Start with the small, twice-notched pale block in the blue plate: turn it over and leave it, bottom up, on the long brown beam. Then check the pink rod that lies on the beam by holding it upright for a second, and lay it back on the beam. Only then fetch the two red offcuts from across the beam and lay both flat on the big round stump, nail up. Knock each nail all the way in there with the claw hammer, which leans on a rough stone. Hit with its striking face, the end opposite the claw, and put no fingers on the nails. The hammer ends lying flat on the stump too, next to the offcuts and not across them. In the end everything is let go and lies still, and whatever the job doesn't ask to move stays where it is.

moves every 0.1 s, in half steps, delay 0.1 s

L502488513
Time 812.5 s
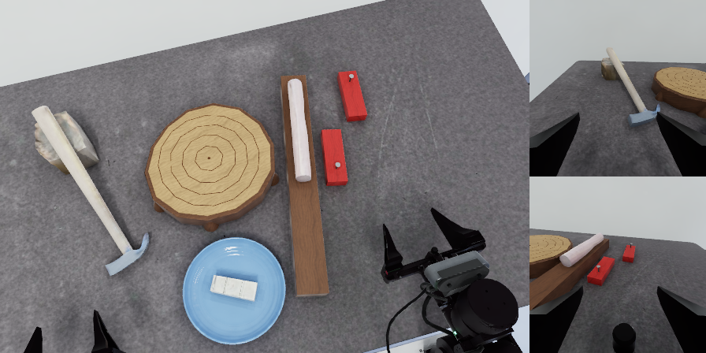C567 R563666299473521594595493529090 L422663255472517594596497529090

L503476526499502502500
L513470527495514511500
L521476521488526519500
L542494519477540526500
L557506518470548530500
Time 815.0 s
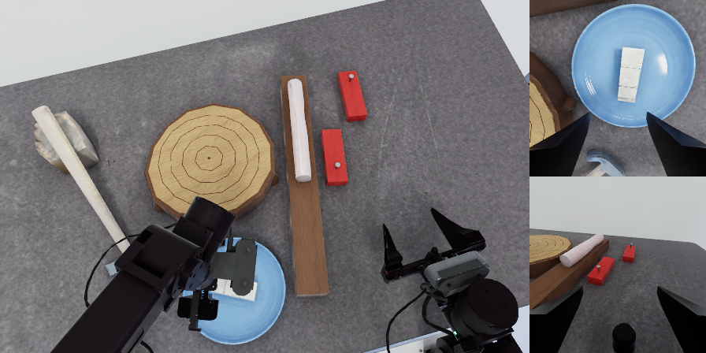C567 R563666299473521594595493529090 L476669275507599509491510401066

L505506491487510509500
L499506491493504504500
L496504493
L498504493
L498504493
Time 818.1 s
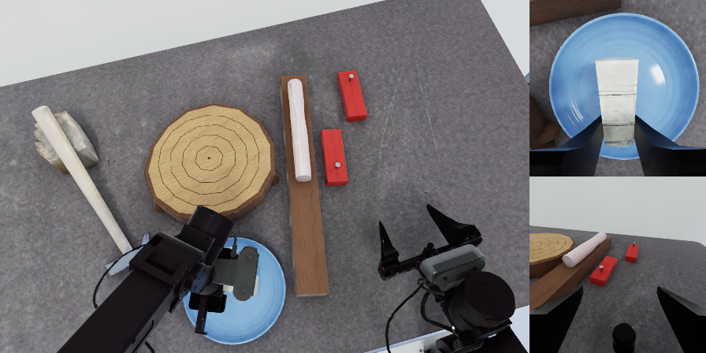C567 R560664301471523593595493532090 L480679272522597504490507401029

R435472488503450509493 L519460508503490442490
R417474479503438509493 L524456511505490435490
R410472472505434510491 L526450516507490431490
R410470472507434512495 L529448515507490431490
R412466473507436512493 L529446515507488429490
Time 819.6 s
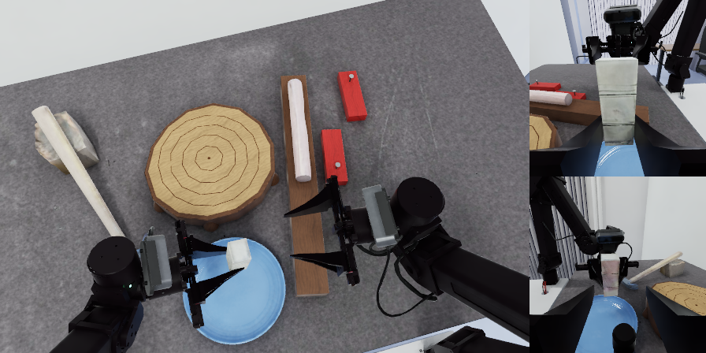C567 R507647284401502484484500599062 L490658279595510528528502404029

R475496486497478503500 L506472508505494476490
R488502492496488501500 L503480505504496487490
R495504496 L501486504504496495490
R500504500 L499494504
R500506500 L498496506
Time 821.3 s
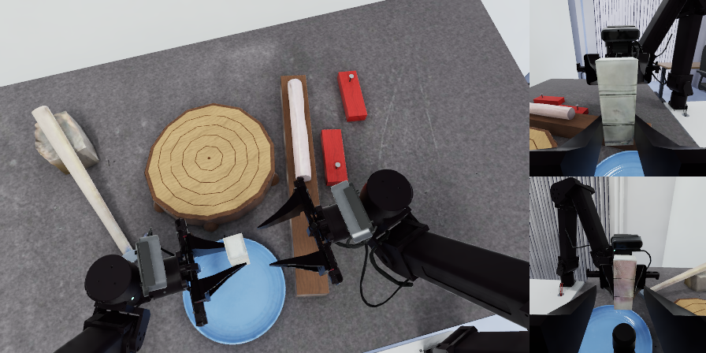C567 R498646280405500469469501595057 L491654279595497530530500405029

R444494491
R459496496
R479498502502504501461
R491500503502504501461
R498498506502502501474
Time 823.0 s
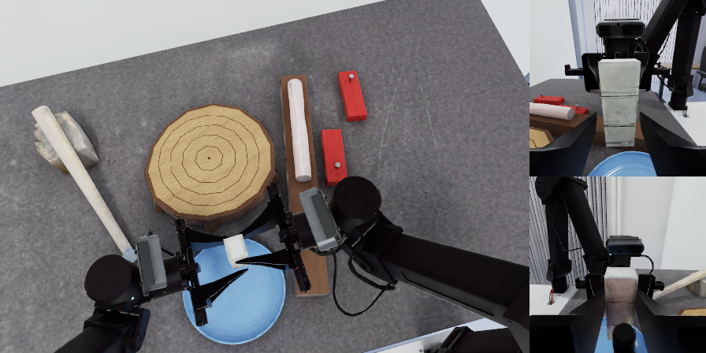C567 R488646278404501471471501596031 L490654279595498531531499405051

R534508519481526473490 L432504490486470510510
R539518522476532468490 L425510492483468514508
R537530524471538460490 L429514499481462515505
R534534525467542456490 L439514502478460516500
R532538526466544454490 L434518509474452517500
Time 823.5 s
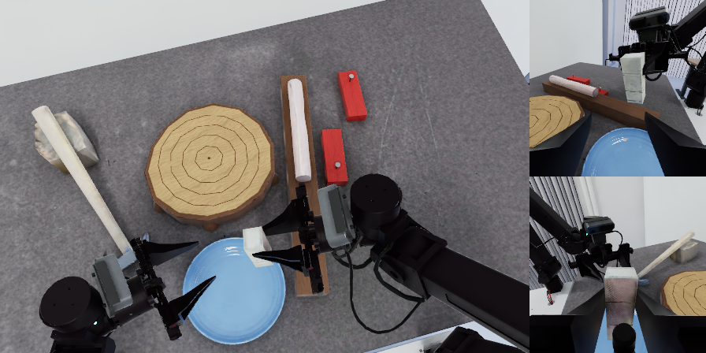C567 R496647281402520491495520598031 L475653277584510554555493417062

R530540524466544454490 L428520511471448518500
R529542521466544454490 L423522514469444520500
R531540522467544456490 L422520516468444522500
R533538523467544456490 L422518516471444520500
R533538521467546456490 L421518513471444520500
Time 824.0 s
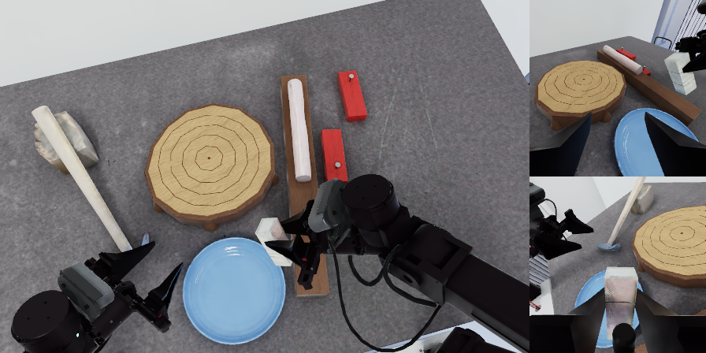C567 R502655286417554513537537585031 L459656280551535579585489449062

R533538521467546456490 L421516513471442520500
R536538519467546456490 L421514513471442518500
R536536519467546456490 L419514513471442518500
R536536519467546456490 L417514510471442518500
R536538517468546455490 L418512508471442518500
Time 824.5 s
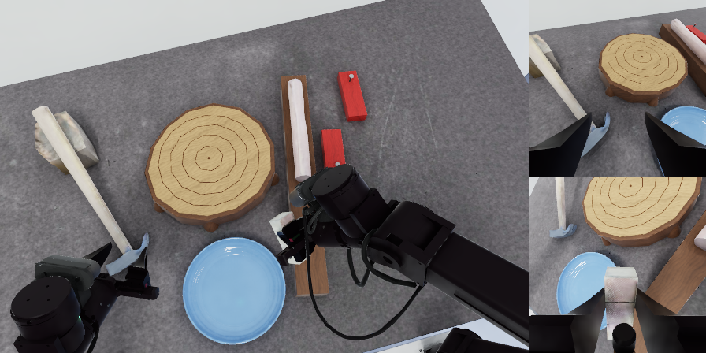C567 R509663291447582520575535556031 L441659284507558581600497493062

R538538518468546455490 L418510508473442519500
R540536514468546455490 L420510509473442521500
R541534515470546455490 L420510507473440521500
R540528512474540461490 L421508505473442519500
R536524511478536464490 L422508503475442520500
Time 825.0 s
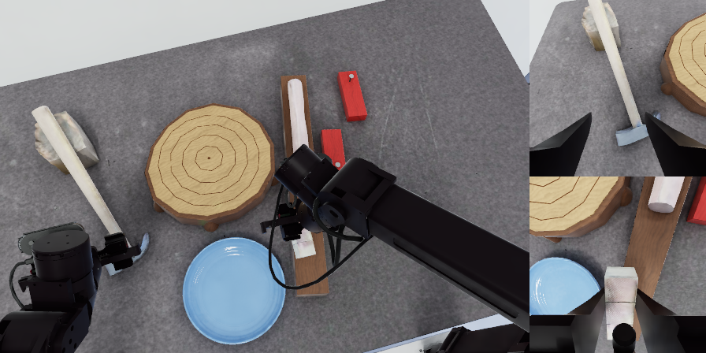C567 R515671296483598509597515521031 L424662287464572559592516536062

R527516506484526472490 L431506500478450516500
R524514503487520479490 L440506498481456515500
R518506501493512488490 L457502497486468512500
R512502502498506493490 L470502497489478509500
R508500500 L485498495494488505500
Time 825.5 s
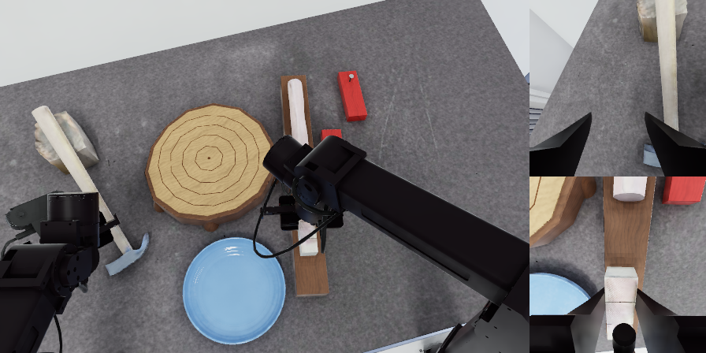C567 R518674297498600499600502505031 L411664289441574532573533560062

R508500500 L490498497499494504500
R508500500 L496496499
R508500500 L496496499
R506500500 L496498499
R504500501 L498498499
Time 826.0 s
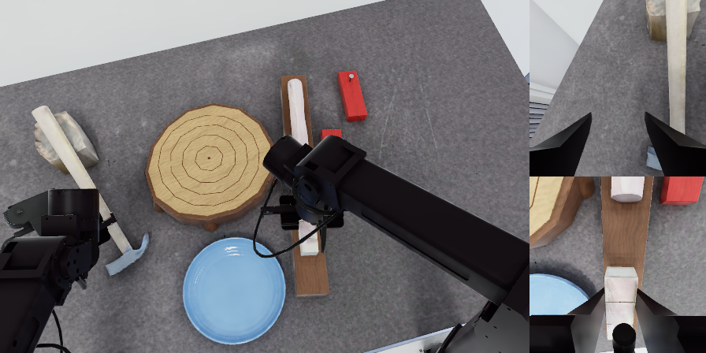C567 R519674297499600499600501505031 L410664288439574529570535562062

L498498499
hold
hold
hold
R502516499
R505532497
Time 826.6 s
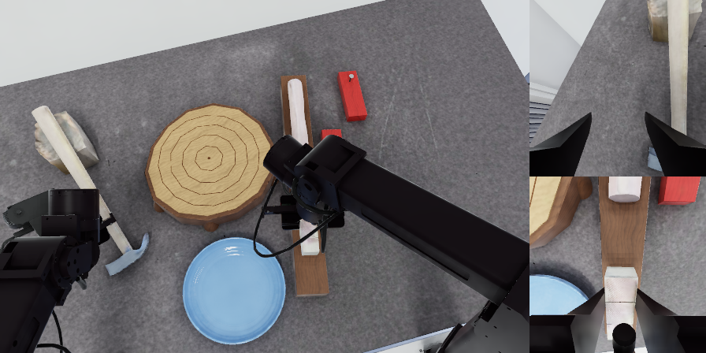C567 R519675297500600499600500504031 L410664288438573528570535562062

R502538499502502501490
R499536502
R498520501
R496508501
R495504503502500501517
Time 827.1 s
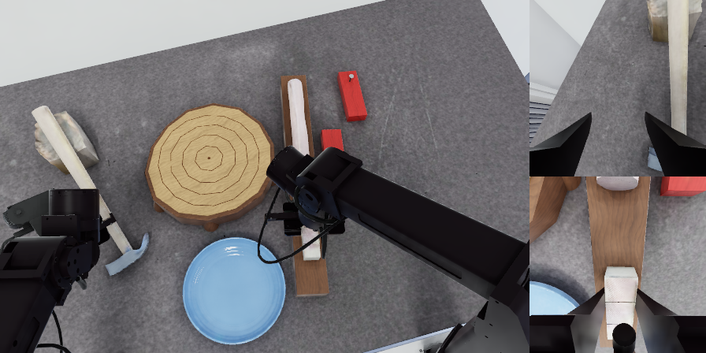C567 R520681296501600499600499503031 L410664288438573528570535562062

R495504503502500501517
R498504501501500502513
hold
hold
R498496501
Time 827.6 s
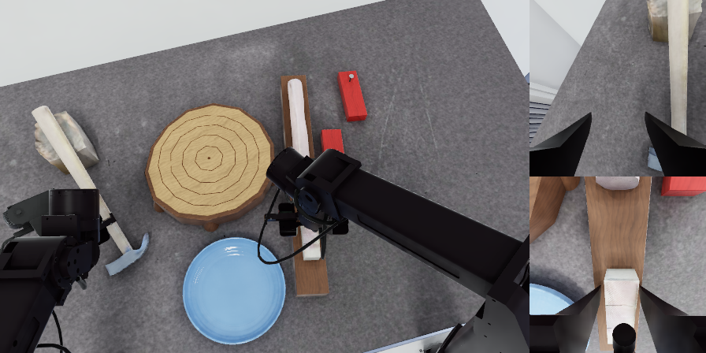C567 R520682296501600500600499503046 L410664288438573528570535562062

hold
R498468499500500500508
R499440498498500499508
R501420525504500499512
R504420547507500498508
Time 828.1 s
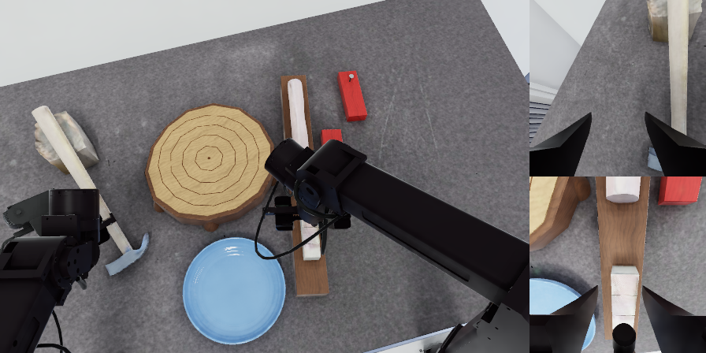C567 R519674298499600502600501503055 L410664288438573528570535562062

R505448598516500496500
R506478631521498494500
R504494650525498495500
R502492649526498496500
R499492632526496497500
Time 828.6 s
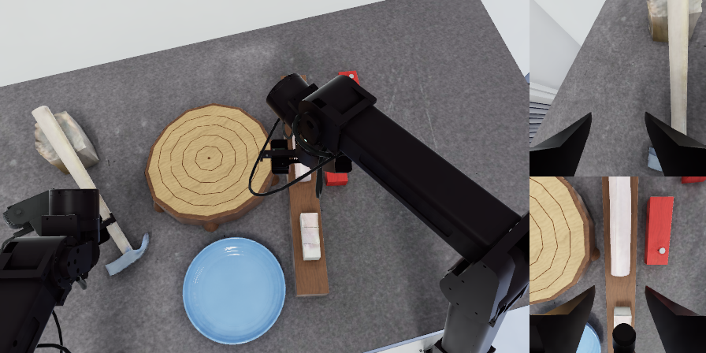C567 R518664325499599517600501502061 L410664288438573528570535562062

R500494615521496498500
R500498582513498498500
R501502559509498497500
R503506526
R501508509
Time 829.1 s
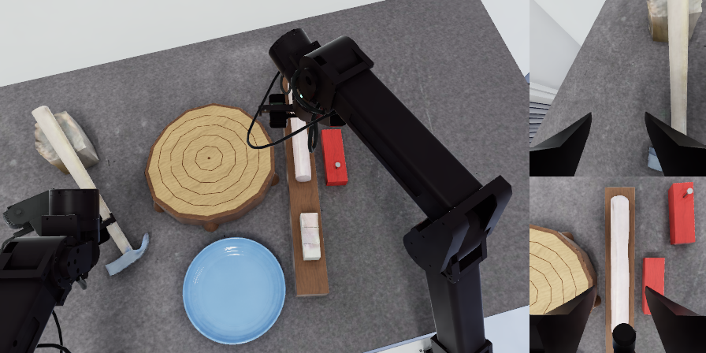C567 R517662347498595530600501503061 L410664288438573528570535562062

R503506503
R503506503
R503508503
R503508503
R501506502
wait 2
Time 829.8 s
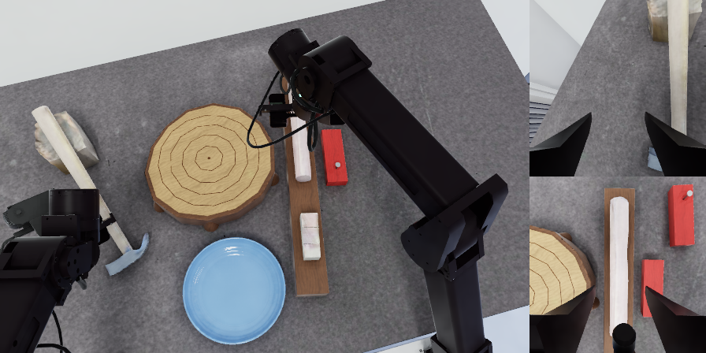C567 R518663347499595530600500504061 L410664288438573528570535562062

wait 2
R499526510
R498552520
R496576528499500502493
R494584534501500502493
R492566527501498502495
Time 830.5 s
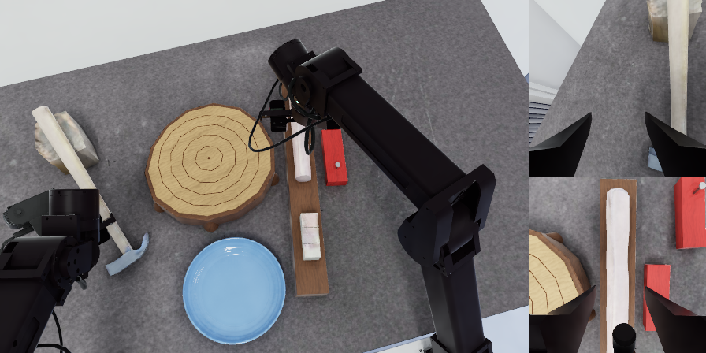C567 R518674350500596529600499504057 L410664288438573528570535562062

R492546520
R491518510501498504460
R493506504501500504461
R494500500501500504474
R496500499499500502485
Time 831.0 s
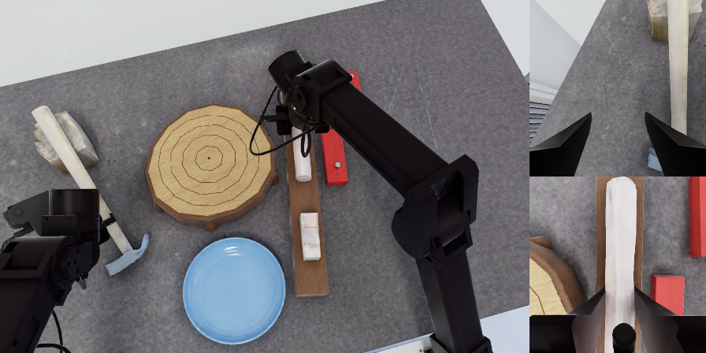C567 R518682354500595530600499504030 L410664288438573528570535562062

R496500499499500502485
R496500499499500502485
R496474499504500501490
R496448499510500503490
R498430499514500502490
R499420504518500501490
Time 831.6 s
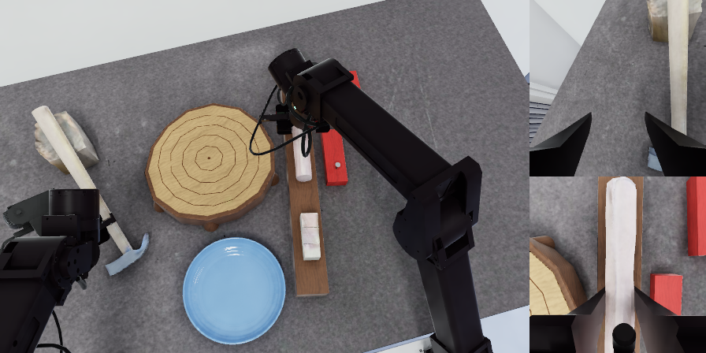C567 R517678353499595531600500505030 L410664288438573528570535562062

R500418506531502501490
R503414505544502501490
R499398510560502504490
R497386518568502504490
R496394520561502504490
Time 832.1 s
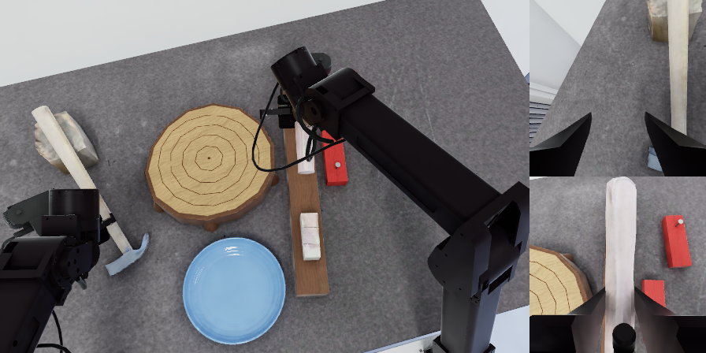C567 R518662353498583556600500505030 L410664288438573528570535562062

R497408518553502504490
R500432515547502502490
R500446513547502502490
R498448512555502504490
R498442512563502505490
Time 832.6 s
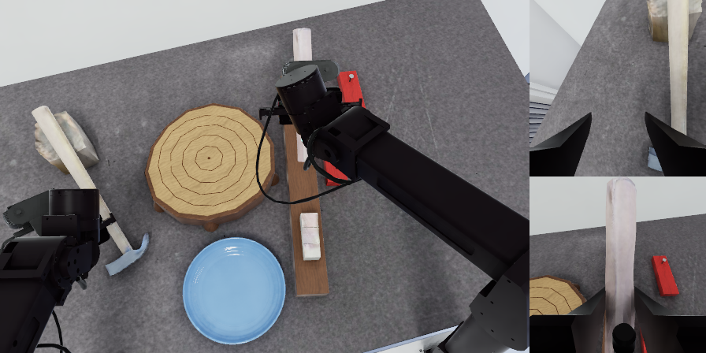C567 R517651355496559581600498506030 L410664288438573528570535562062

R498436514567502508490
R498432512567504508490
R500432508566502510490
R498432506564502509490
R499436504562502509490
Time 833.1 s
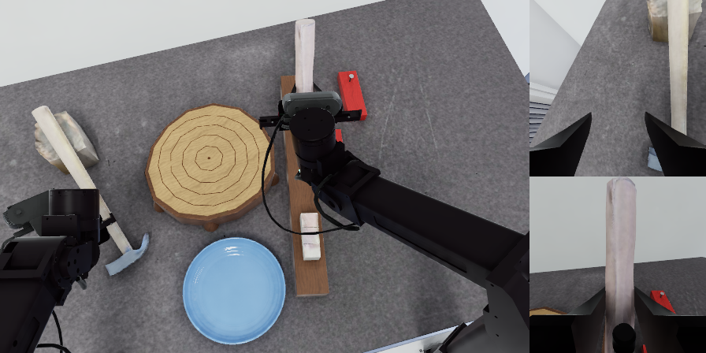C567 R517645357495519598600498506030 L410664288438573528570535562062

R500440500561502506490
R501442498558500507490
R501444496555500506490
R502452494544500505490
R502460494534498504490
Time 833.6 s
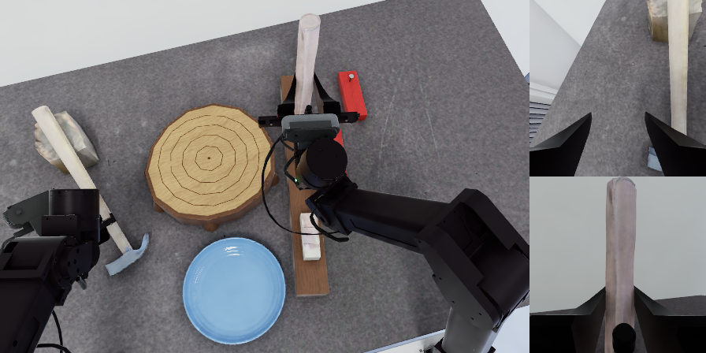C567 R517638359496480598600498504030 L410664288438573528570535562062

R500468494520498504490
R499474496511498504490
R497480495508498502490
R497482495506498502490
R497486497
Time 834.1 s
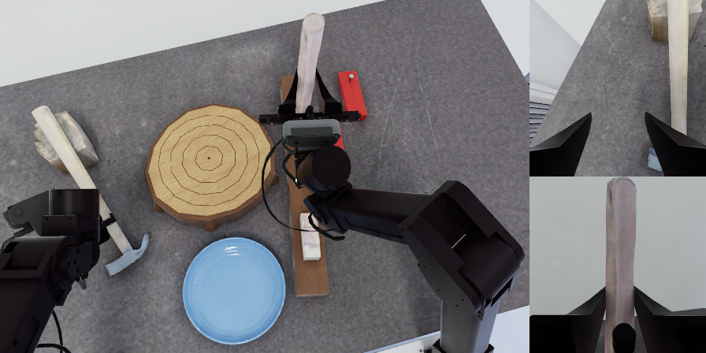C567 R517635359496470595600499503030 L410664288438573528570535562062

R497486497
R497488497
R499490498
R499492498
R499494498
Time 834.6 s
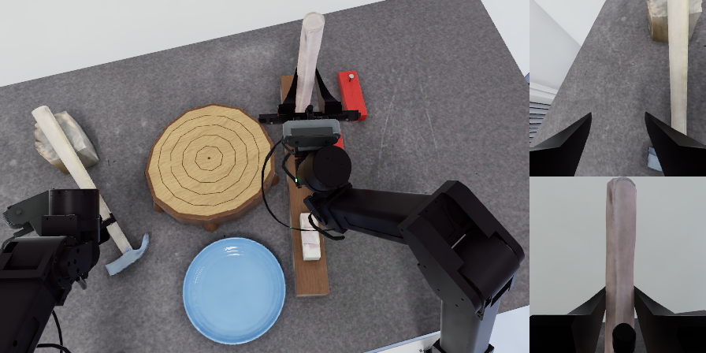C567 R517634359496469595600499504030 L410664288438573528570535562062

hold
hold
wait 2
R499508502487500500490
R499516502473500498490
R501530502456500499490
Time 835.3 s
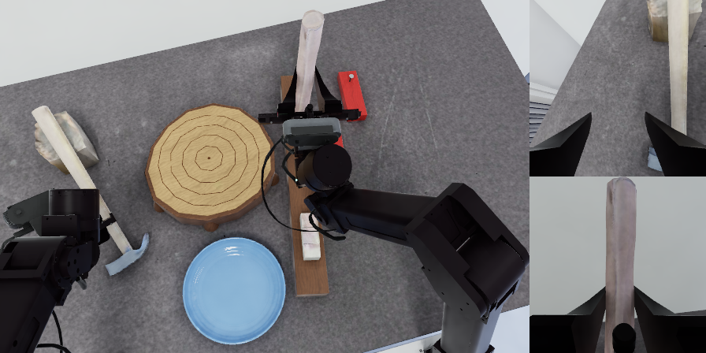C567 R516633358495472596600499505030 L410664288438573528570535562062

R503542503446502498490
R505550504440502498490
R506550502440504498490
R508550500440504496490
R508550500440504496490
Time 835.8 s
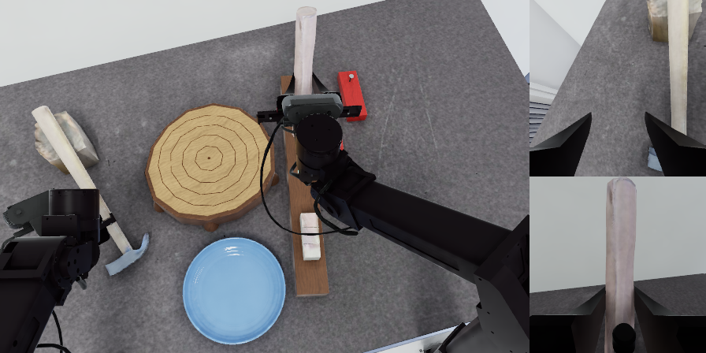C567 R516640358494511599600500506030 L410664288438573528570535562062

R509548499440504496490
R509548497440504496490
R510548495447504496490
R512550493453504496490
R512568493451504495490
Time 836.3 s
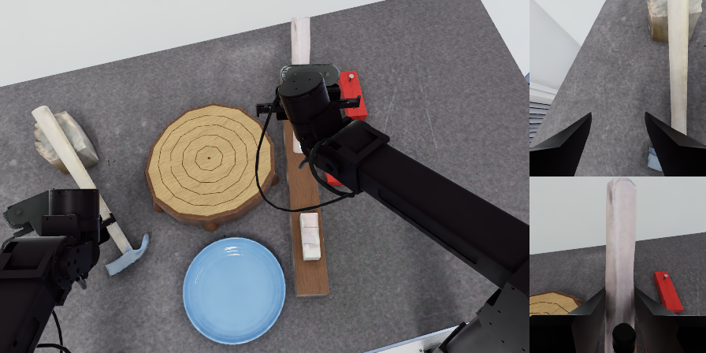C567 R516647357494551586600501507030 L410664288438573528570535562062

R511584497447506496490
R512606495437504493490
R513616491431504493490
R514606488435504493490
R515594486440504492490
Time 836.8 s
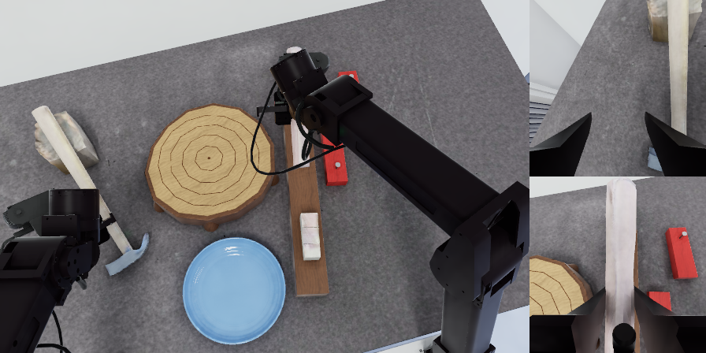C567 R516666356495584555600502506030 L410664288438573528570535562062

R512572487456504493490
R512558487468504494490
R513546491483502495490
R512540495493502496490
R511528497497502495490
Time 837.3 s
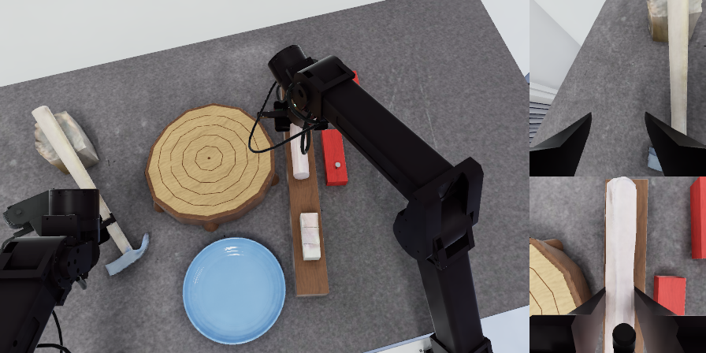C567 R516679354496595531600502505030 L410664288438573528570535562062

R508514500499502496490
R508506502499502496519
R510506501499502496519
R511508499498502493515
R512512495496502493500
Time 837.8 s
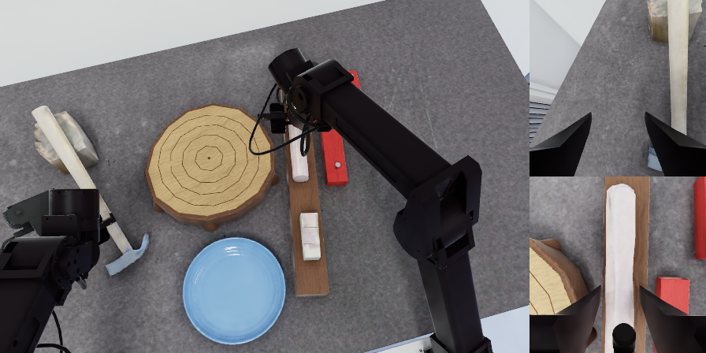C567 R516680354496595531600503505047 L410664288438573528570535562062

R511510497498502493500
R509510499
R504506499
R503480490498502499505
R503454484500502500505
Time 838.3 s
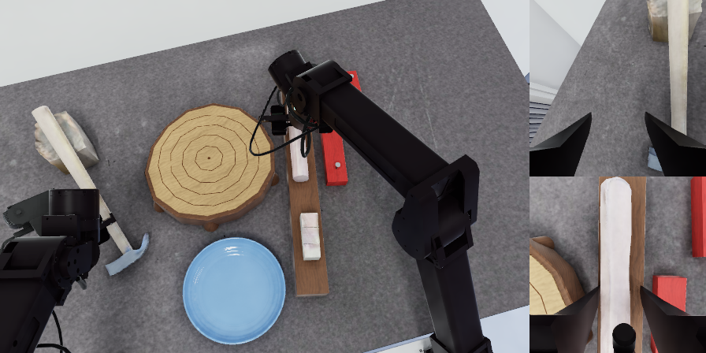C567 R517681354499595530600500505049 L410664288438573528570535562062

R518430468501500504509
R534416456502500507507
R565442447504500516500
R589474444504500522500
R585498455506500523508
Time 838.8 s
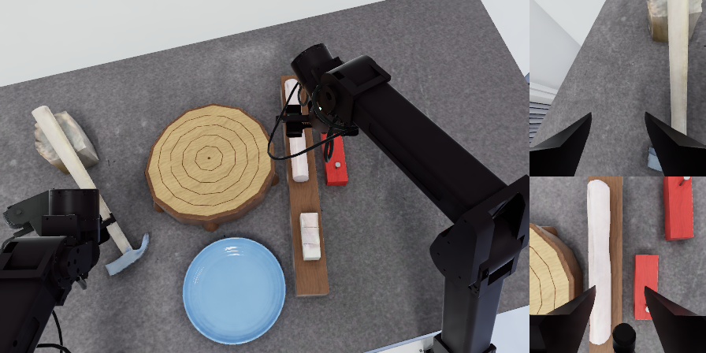C567 R527669343495595530600505503059 L410664288438573528570535562062

R566506468508498521508
R536510478507496517507
R522506488506496514500
R505498497505496510500
R498492501505496506500
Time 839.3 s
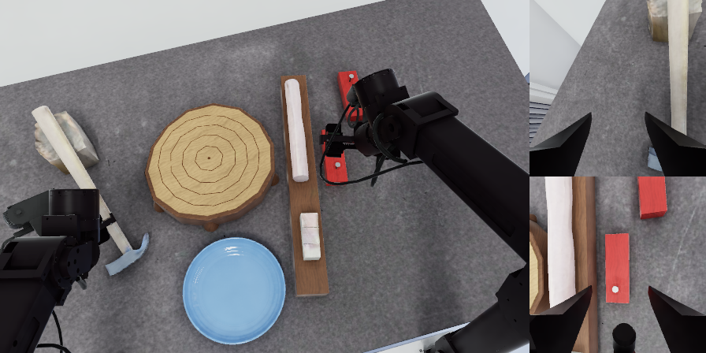C567 R541672336485594531599516502069 L410664288438573528570535562062

R493490504503496503500
R493490502
R493492502
R494494500
R496494501
